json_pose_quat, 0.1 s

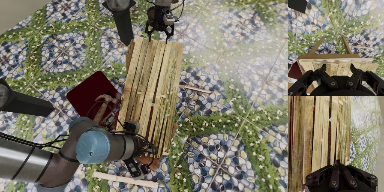R 761 -48 23, 45 29 -85, 71 46 53, 0. L 408 384 17, 28 -39 -88, 82 57 1, 88. Camera 702 -8 600, -21 18 -96, 72 69 -3
{"right": {"position": [0.761, -0.048, 0.023], "rotation": [0.133, 0.460, 0.844, 0.243], "gripper": 0.000}, "left": {"position": [0.408, 0.384, 0.017], "rotation": [0.222, 0.450, 0.857, -0.113], "gripper": 0.088}}

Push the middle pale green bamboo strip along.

{"right": {"position": [0.743, -0.062, 0.029], "rotation": [0.136, 0.459, 0.843, 0.246]}, "left": {"position": [0.407, 0.386, 0.015], "rotation": [0.219, 0.450, 0.858, -0.113]}}
